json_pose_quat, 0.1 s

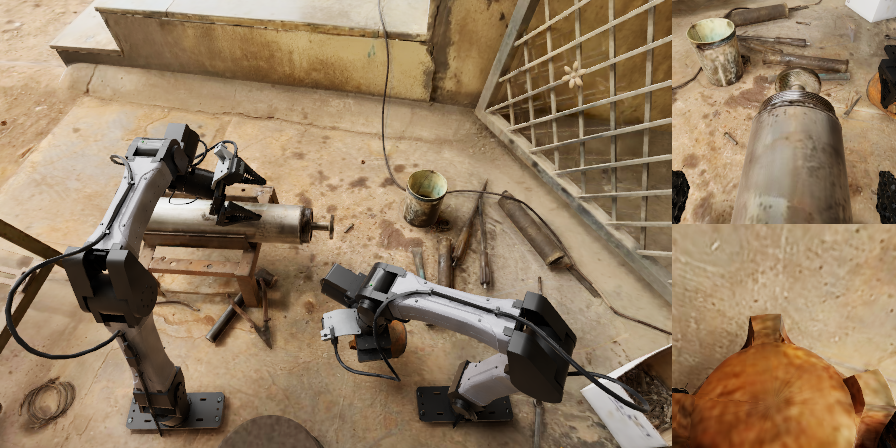R 124 -104 97, 0 3 -100, 99 11 0, 89. L 364 122 282, -3 -90 -43, -100 3 0, 93. Camera -151 -36 938, 56 -1 -83, -2 -100 -1
{"right": {"position": [0.124, -0.104, 0.097], "rotation": [0.009, -0.669, -0.743, -0.010], "gripper": 0.089}, "left": {"position": [0.364, 0.122, 0.282], "rotation": [0.384, 0.589, -0.605, 0.373], "gripper": 0.093}}

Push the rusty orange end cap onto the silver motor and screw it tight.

{"right": {"position": [0.131, -0.089, 0.117], "rotation": [0.062, -0.663, -0.742, -0.079], "gripper": 0.078}, "left": {"gripper": 0.094}}
